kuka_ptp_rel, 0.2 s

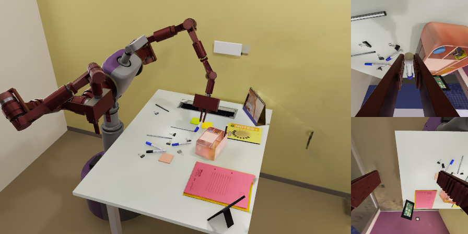R joints 118 25 -43 -113 137 116 -135, 182 -473 417, 0 1 -100, -1 100 1, 92. L joints 128 -78 -104 -83 -24 -39 119, 509 133 128, -4 -54 -84, 100 -8 0, 14. Camera 918 -1470 1279, -29 77 -56, 94 35 0

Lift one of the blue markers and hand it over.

L: PTP_REL {A1 -1.53, A2 -0.13, A3 0.26, A4 -0.23, A5 0.24, A6 -1.05, A7 -0.92}
L: GRIP(0.0)
